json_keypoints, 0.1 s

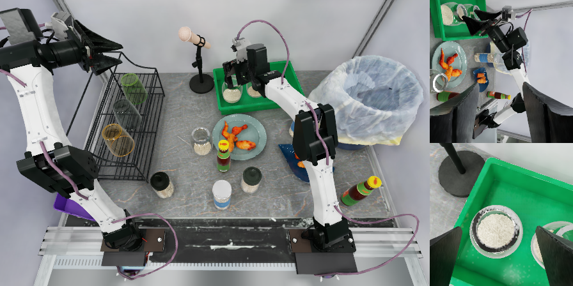R 610 -44 150, 77 44 -45, 49 -87 0, 87. L 422 300 420, 67 -68 -30, 1 -39 92, 48. Camera -115 15 860, 50 3 -87, 1 -100 -3
{"right": {"points": [516.7, -96.7, 204.2, 583.1, 2.7, 149.7, 636.1, -90.3, 149.8]}, "left": {"points": [342.2, 382.3, 455.5, 422.7, 287.0, 451.0, 421.8, 313.9, 388.1]}}

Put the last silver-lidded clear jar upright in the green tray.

{"right": {"points": [467.5, -71.0, 248.8, 540.2, 24.6, 195.3, 587.3, -72.1, 194.6]}, "left": {"points": [342.1, 382.2, 455.7, 422.6, 287.0, 451.1, 421.7, 313.7, 388.4]}}
